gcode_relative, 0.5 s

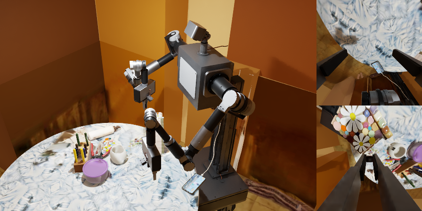R 336 -73 313, 1 -1 -100, 83 56 0, 10. L 463 429 290, 0 2 -100, 0 -100 -2, 82. Camera 782 1414 1386, -28 -78 -56, -94 34 0

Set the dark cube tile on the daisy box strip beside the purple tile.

T1 G91 G1 X-52.1 Y60.3 Z-9.5 A0.0 B0.2 C37.3 S0.0
